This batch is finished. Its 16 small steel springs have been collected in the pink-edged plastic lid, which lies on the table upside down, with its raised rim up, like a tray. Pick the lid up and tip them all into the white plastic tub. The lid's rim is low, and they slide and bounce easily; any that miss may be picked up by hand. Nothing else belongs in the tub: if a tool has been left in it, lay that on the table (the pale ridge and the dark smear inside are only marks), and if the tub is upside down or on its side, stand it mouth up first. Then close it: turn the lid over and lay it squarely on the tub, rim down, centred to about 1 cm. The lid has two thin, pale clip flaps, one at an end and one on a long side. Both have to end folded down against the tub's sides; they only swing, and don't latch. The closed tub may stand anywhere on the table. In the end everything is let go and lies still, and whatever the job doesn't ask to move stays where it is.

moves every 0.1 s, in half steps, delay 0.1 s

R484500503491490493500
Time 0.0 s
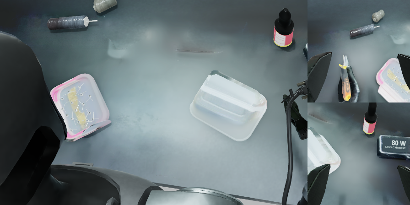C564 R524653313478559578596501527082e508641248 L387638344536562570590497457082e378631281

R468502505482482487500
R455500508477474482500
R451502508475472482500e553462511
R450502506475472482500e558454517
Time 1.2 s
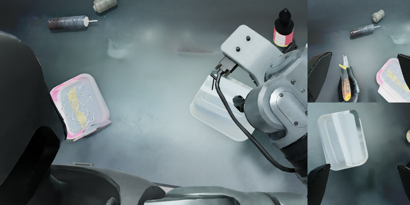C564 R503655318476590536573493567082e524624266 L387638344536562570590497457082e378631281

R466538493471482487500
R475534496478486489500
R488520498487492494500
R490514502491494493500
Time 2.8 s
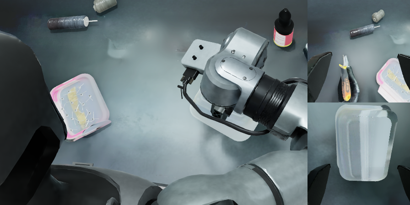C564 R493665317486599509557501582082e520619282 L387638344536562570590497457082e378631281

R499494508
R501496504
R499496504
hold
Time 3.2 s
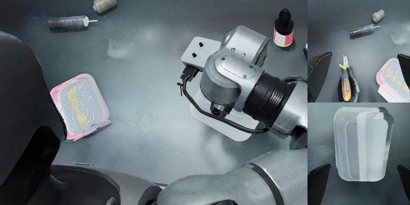C564 R493664317486598510558500582082e520618283 L387638344536562570590497457082e378631281

hold
hold
hold
R498514500
R494524503
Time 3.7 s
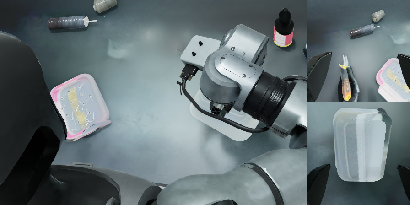C564 R493664318485598510558500582082e520619283 L387638344536562570590497457082e378631281

R494528503500502500500
R501518504
R503514506
R503514506
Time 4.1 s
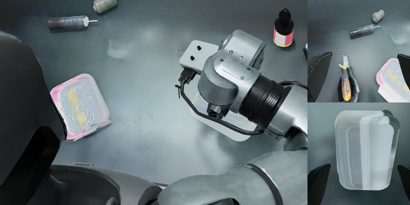C564 R492668318484598509558502581082e519621282 L387638344536562570590497457082e378631281

R501518506
R503518504
R503516504
R503514504
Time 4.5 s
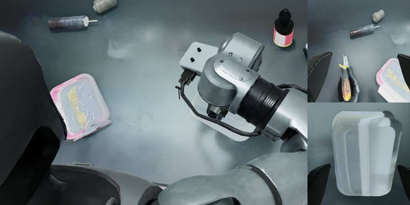C564 R491670318484598509558502581082e518623282 L387638344536562570590497457082e378631281

R503510504
R503504504
R504502501
hold
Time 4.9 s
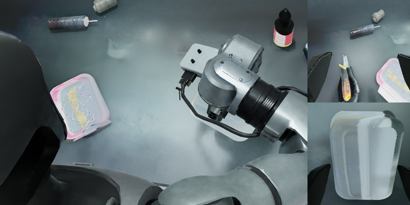C564 R491671318484598509558502581082e517624282 L387638344536562570590497457082e378631281

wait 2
R502502502502500498478
R500502500500500498478
R500500500500500498484
R500502500500500500484
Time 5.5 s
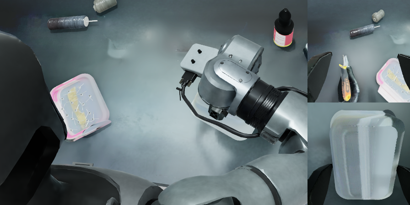C564 R492672318485598510558501581077e517624282 L387638344536562570590497457082e378631281

R500502500500500500484
hold
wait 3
R494480501510494500490 L517506495495506493460
R490460500519490503490 L537512492491512483460
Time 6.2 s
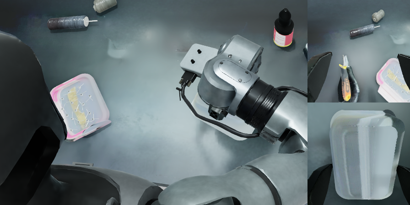C564 R492672319485598510558500581077e518624282 L387638344536562570590497457076e378631281

R480452501531482505490 L553516487488516478460
R477456506538480508490 L559514486487518474477
R473462507542476507490 L557512487488520476489
R473460511546476507490 L559512486487520474500
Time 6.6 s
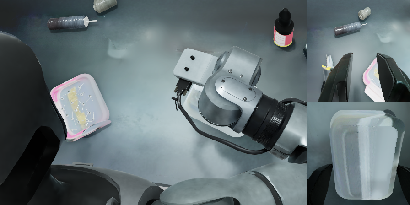C564 R489667318482595524551489585077e520624277 L394641342548561563586484451028e379632281

R473460511548476506490 L559512486486520474500
R473460511548476506490 L559512486486520474500
R474462513546476507490 L557512487488520476500
R472466513546474507490 L559514486487520474500
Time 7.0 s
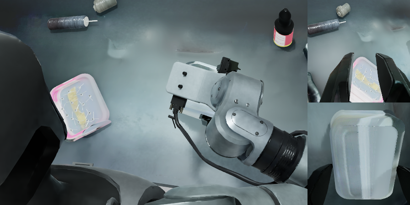C564 R485662318474586543541469586077e522627267 L403644340562558553577468445027e381634283

R471472511546474507490 L559512486487520474500
R471474511548474506490e495512432 L557508487488520476500
R469474511548474506490e493508436 L553508487486516476500
R472476513547474504490 L551506487486516476500
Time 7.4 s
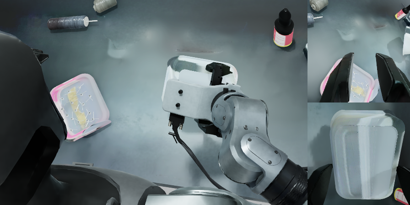C564 R481660319464572559532450581077e522629256 L412647338574552542566453441027e384636284

R473478511545474505490 L548506486482512475500e507502507
R470480505543472505490 L544506487482510475500e505502507
R470482503544472507490 L541506491480508477500
R468482503544474507490 L537504494480506477500
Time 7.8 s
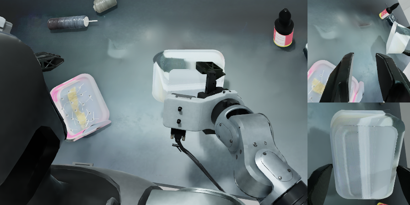C564 R478657321454554570523431568077e521628248 L419648335584545532554438443027e385637285

R470482501542474507490 L536504494478504479500
R469484499540474508490 L535506492476502480500
R469486497538474508490 L533506492476502480500
R469486499538474508490 L533504492476502478500
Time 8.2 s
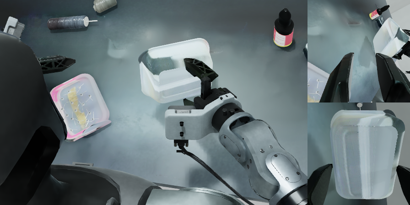C564 R474654323443533575517415550077e521628247 L425650334589538525546425452027e388638287

R469486499538474508490 L533502492476502478500
R471486499538474508490 L537500492476504478500
R471488497538476508490 L537498492478504477500
R471486499538476508490 L537500492478504477500
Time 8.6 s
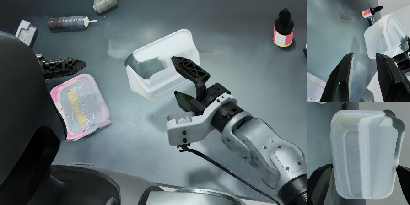C564 R469651325431513572513406530077e521630252 L430652333593531520536414464027e389638288

R471486499536476508490 L537500492478504475500
R474484500536476506490 L536500494478504475500
R476486500536476508490 L536500494478502477500
R476484502538476508490 L533500492478502477500
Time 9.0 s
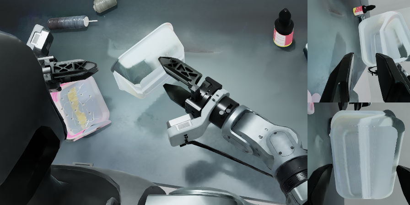C564 R465648326422494562514401508077e519633258 L435653331596521516525406477027e391639289

R478488502534478507490 L533496492480502479500
R484490501529482505490 L530496495483504481500
R488490502523486504490 L526494498487504484500
R492492501513492504490 L518494499492502489500
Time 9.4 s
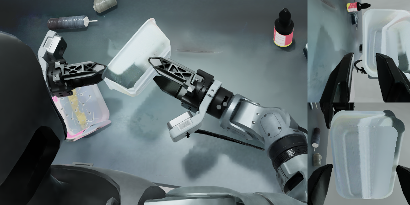C564 R461646326415480549517402489077e516634266 L439654330598513513515402490027e393640289

R496494501505496503490 L518490499494502487500
R498494500 L518490499492502487500e492494503
R500494502 L520494499490502488500e492492503
R500492502 L520492499492502487500
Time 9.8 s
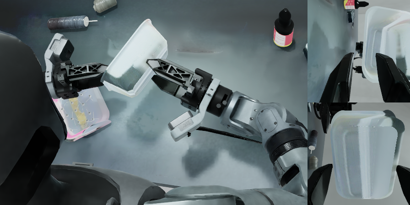C564 R460646326414478545517403486077e516634268 L441654330599509512509401496027e394640290

R498492502 L516494499494502489500
R498492502 L508492501499500494500
R500492502 L507488503
R500494500 L507484503503500493500
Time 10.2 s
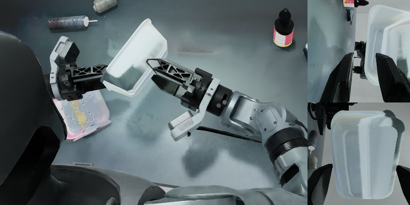C564 R460646326414478545518403485077e516634268 L443655329599506512506400500027e393640290

L506490501
L504492501
L504494501
L502496502
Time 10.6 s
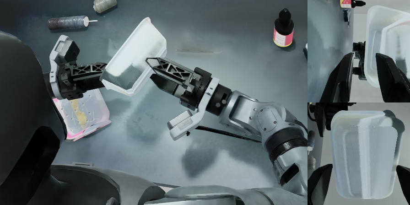C564 R460645326414476545519403485077e516634268 L443654329599505512505400500027e393640290

L500496502
L500498500
hold
hold
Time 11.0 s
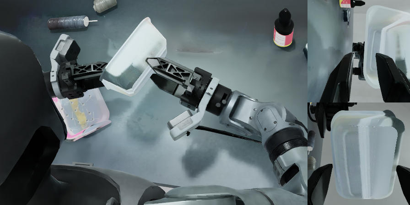C564 R460645326414477545519403485077e516634268 L444654329599504512505400499027e394640290

L515496504504500499500
L528494508506500501500
L532494511508500501500
L520496509507498503500
L515502506
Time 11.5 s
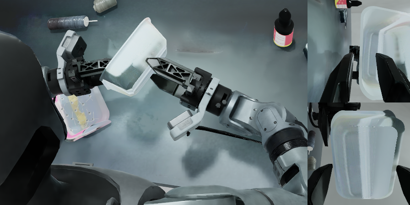C564 R460645326414477545519403485077e516634268 L448653330599503512503400496027e396641291

L517502503e492496501
L518506501e490492502
L518506501
L520508499
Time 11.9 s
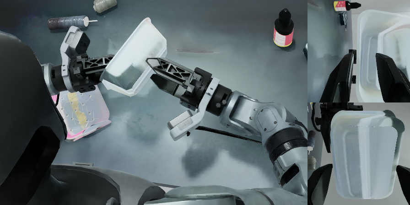C564 R460645326414477545519403485077e516634268 L450652331599503512504400493027e395640291

L516508501
L514508502
L508506501
L504506501
